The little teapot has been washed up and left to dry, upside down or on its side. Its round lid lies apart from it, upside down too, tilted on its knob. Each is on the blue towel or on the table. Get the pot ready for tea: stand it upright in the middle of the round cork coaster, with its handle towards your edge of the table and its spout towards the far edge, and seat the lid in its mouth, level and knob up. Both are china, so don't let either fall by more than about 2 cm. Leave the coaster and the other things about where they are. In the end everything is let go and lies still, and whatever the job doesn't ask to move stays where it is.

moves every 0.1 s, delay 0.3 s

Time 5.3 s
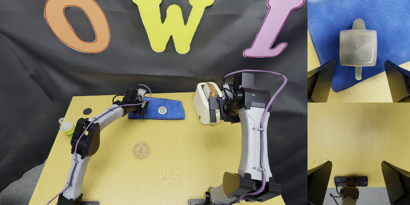C549 R571646349500587549600499501087 L473710419532568566589502455087

L499501504
L499496503
L498497501498500500460
L498498500498500500460
L497498500498500500460
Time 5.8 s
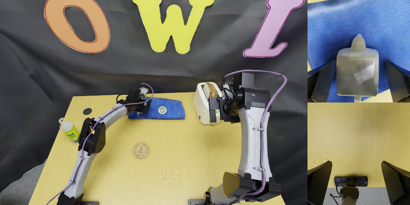C549 R571646349500587549600499501087 L475712423532567567590501456079

L497499500498500500460
L496499500498500500460
L497498500498500500460
L497498500
L497498500
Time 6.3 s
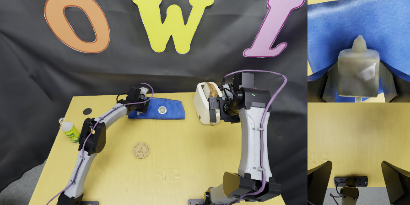C549 R571646349500587549600499501087 L475712423532567567590501456067

L497498500
L496498500
L498498499
L499498499
L499494499
L499490499
L501482499499500499490
